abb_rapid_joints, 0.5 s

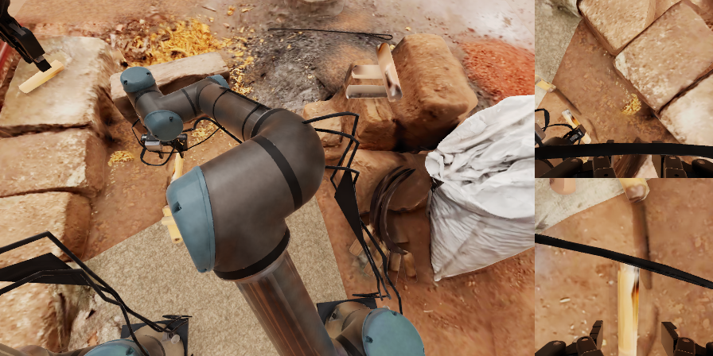R joints 119 -42 69 -114 -88 32, 583 243 83, -7 0 -100, 5 100 0, 63. L joints 96 -69 61 -82 -90 44, 624 446 431, 0 0 -100, 61 79 0, 42. Camera 83 2 841, 45 -9 -89, -10 -99 5
T_ROB_R: MoveAbsJ [119.5,-41.7,68.8,-113.8,-87.9,32.1], vmax, fine, tool0;
T_ROB_R: g_MoveTo 62.8;
T_ROB_L: MoveAbsJ [95.9,-68.7,61.5,-82.4,-90.1,43.8], vmax, fine, tool0;
T_ROB_L: g_MoveTo 42.3;

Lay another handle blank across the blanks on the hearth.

T_ROB_R: MoveAbsJ [119.9,-37.3,72.4,-123.0,-88.7,32.6], vmax, fine, tool0;
T_ROB_R: g_MoveTo 63.4;
